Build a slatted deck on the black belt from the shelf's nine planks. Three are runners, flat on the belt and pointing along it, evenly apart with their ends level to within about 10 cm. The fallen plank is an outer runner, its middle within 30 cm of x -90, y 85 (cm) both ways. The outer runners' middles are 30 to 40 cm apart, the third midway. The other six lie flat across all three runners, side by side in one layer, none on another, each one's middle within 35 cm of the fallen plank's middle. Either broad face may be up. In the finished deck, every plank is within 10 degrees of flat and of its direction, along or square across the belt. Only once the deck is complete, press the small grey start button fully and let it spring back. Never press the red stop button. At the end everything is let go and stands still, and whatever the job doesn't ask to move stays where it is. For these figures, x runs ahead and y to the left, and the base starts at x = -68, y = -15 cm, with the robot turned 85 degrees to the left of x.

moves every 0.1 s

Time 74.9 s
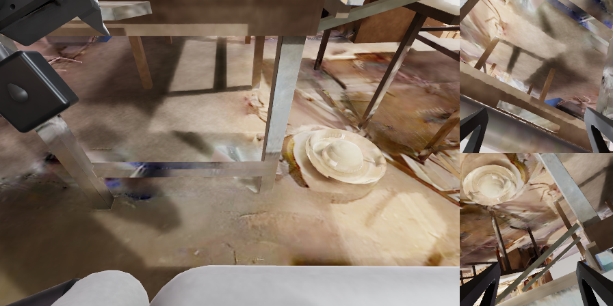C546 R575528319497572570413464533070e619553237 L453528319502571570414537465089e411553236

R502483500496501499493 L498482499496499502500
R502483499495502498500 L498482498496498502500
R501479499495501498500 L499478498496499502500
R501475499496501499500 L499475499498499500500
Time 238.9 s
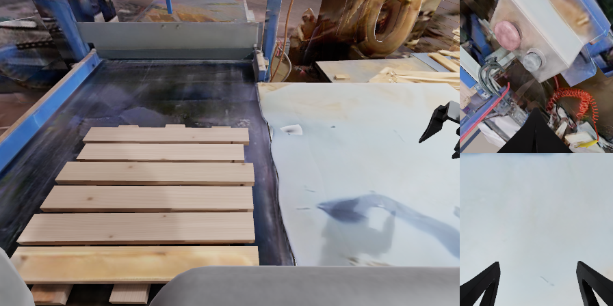C545 R623591342493599515420485558070e613512261 L321574287446582519556551435000e418502232

L494500501
L496501500501500500500
hold
L502501502
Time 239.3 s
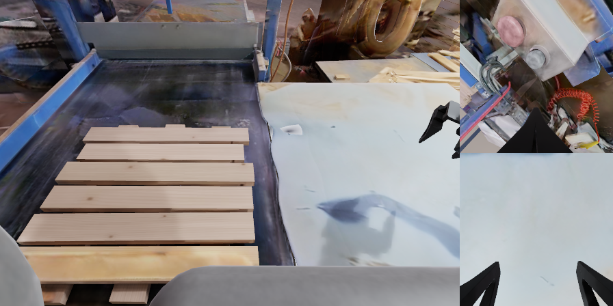C545 R623591342493599515420485558070e613512261 L320574286446582519556552435000e417503233

L501500502
L502500502
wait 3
L496507505
L491513511
L488520518
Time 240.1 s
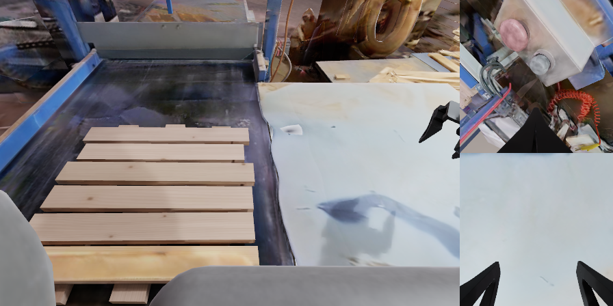C545 R623591342493599515420485558070e613512261 L317577289446582520556553436000e416505238

L489522519
L492521515
L495519508
L496516504
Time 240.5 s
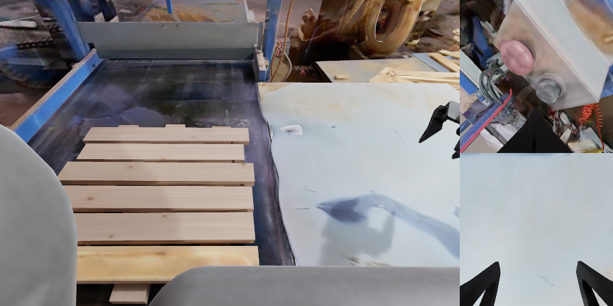C545 R623591342493599515420485558070e613512261 L314584295446582520555552435000e415510248

L497513502
L499508502
L500505501
L499504500
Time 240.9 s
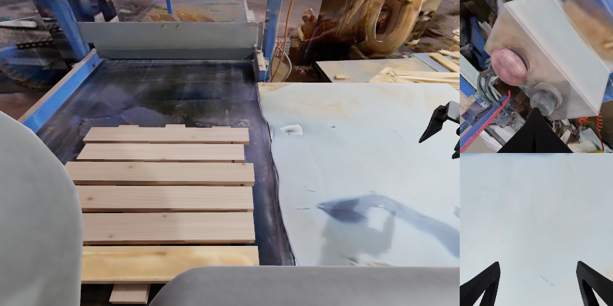C545 R623591342493599515420485558070e613512261 L314588295446582519555552435000e414512251

L499505500
L499506500
L499505501
L500505501
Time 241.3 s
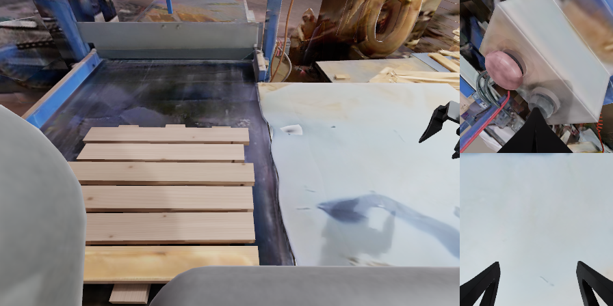C545 R623591342493599515420485558070e613512261 L314589295446582520555552435000e414514252

L500505500
L500506500
L501506500
L502506500
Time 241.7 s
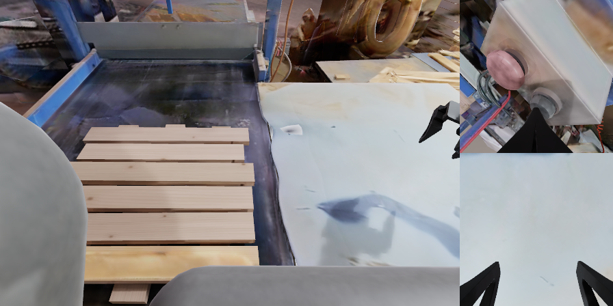C545 R623591342493599515420485558070e613512261 L313590295445581520555553436000e414514252

L502505501
L502505501
L502505501
L502505501
L502505500
L502505500
L502505501
L502505501
L502505501
L502505501
L502505501
L503493501
L502482500
L506469499500500500514
L508462496500499501508
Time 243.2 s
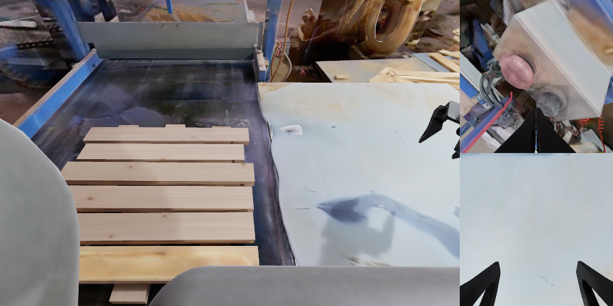C545 R623591342493599515420485558070e613512261 L316584297446582520555552435005e415510248

L517466491501499501531
L525473490502499501523
L527481490501500500516
L523481491501499501528
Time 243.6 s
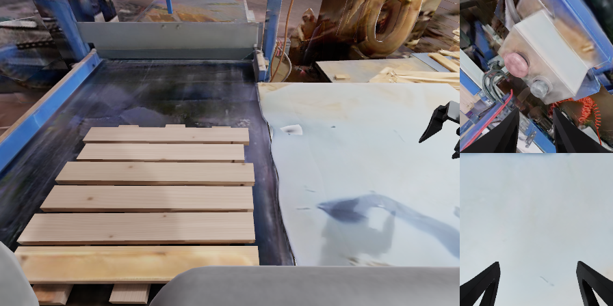C545 R623591342493599515420485558070e613512261 L326577295446582520555552435036e417503234

L520484490501498501527
L518488491501499500516
L514489493
L510491492
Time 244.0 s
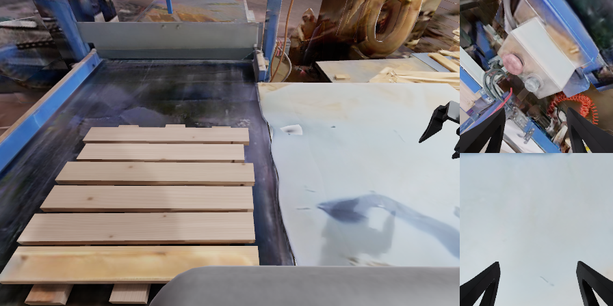C545 R623591342493599515420485558070e613512261 L333573294446582521555553435056e420501225

L509494492500499500514
L507494493500499500514
L506495494500499500508
L505495494
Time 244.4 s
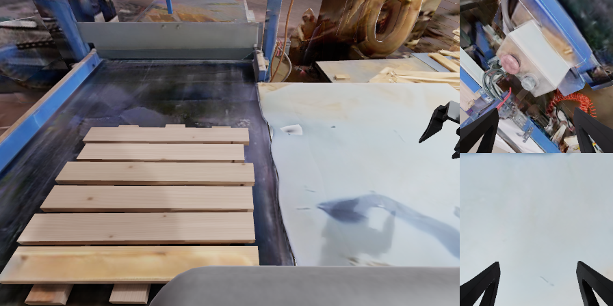C545 R623591342493599515420485558070e613512261 L337572293446582520555552435069e420501221

L506496494
L506495494
L504496494
L500497495
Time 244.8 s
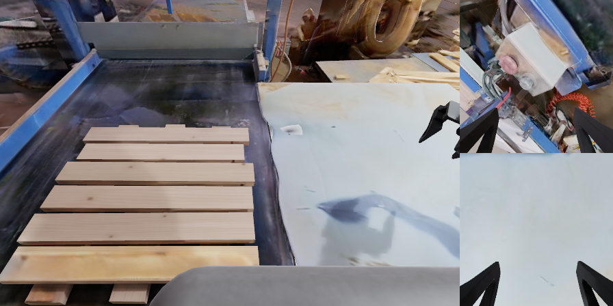C545 R623591342493599515420485558070e613512261 L339571292446582520555552435069e421501219

L499498495
L499499495
L499499495
L499499495
L499498497
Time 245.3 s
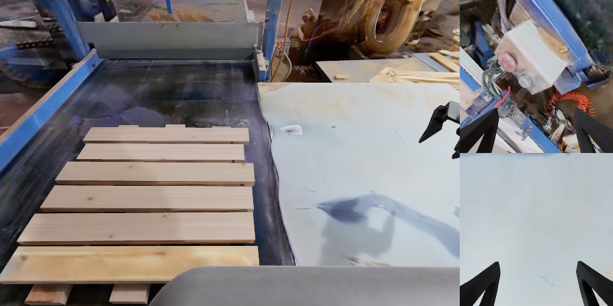C545 R623591342493599515420485558070e613512261 L339571291446582520555552435069e421501219

L500499498
hold
hold
hold
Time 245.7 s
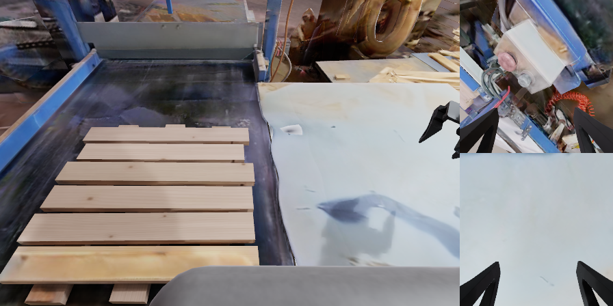C545 R623591342493599515420485558070e613512261 L339571291446582520555552435069e421501218

hold
hold
hold
hold
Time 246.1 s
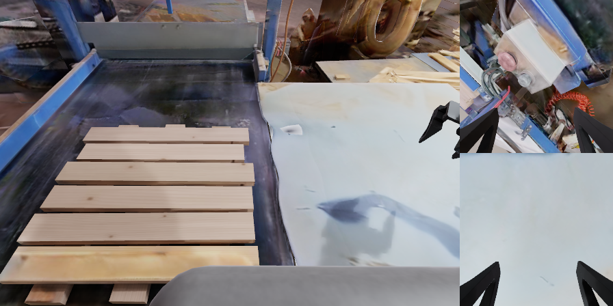C545 R623591342493599515420485558070e613512261 L339571291446582520555552435069e421501218

hold
hold
hold
hold
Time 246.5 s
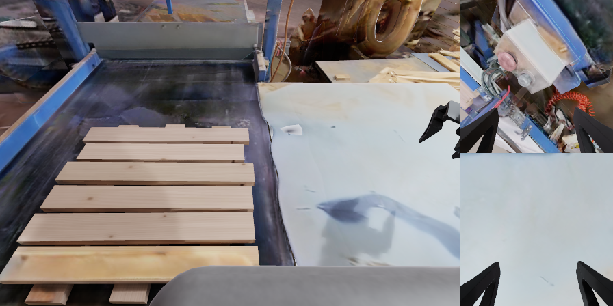C545 R623591342493599515420485558070e613512261 L339571291446582520556552435069e421501218

hold
hold
hold
hold
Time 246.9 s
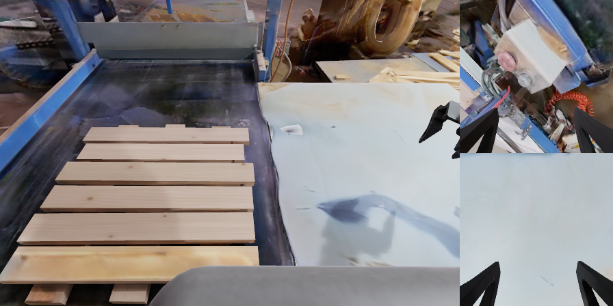C545 R623591342493599515420485558070e613512261 L339571291446582520556552435069e421501218

done
